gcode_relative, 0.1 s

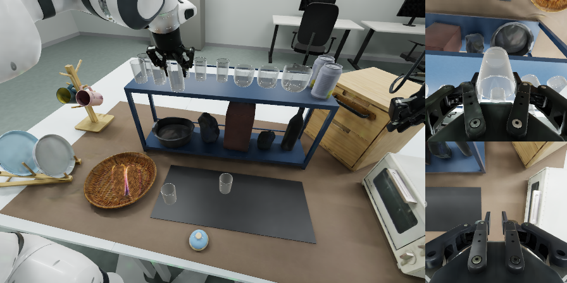R 438 -373 404, 26 2 -97, 5 -100 0, 22. L 553 261 434, 37 4 -93, -13 99 -1, 54. Camera -36 26 700, 72 13 -68, 19 -98 2

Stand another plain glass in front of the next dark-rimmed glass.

T1 G91 G1 X0.0 Y0.0 Z0.0 A0.0 B0.0 C0.0 S21.7
T2 G91 G1 X11.5 Y3.6 Z0.1 A0.0 B0.1 C-0.9 S13.5
